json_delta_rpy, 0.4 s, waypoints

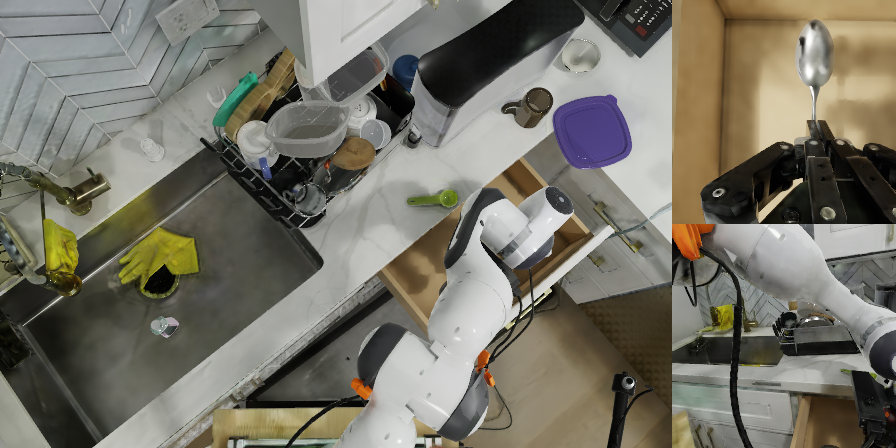R 470 -333 146, -28 30 -91, 78 63 -3, 5. Camera 256 -7 1642, 21 0 -98, 0 -100 0

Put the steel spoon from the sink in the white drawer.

{"arm": {"position": {"x": 26.8, "y": -53.0, "z": -49.5}, "rotation": {"roll": -1.2, "pitch": -2.1, "yaw": -1.2}, "grip": 0.00}}
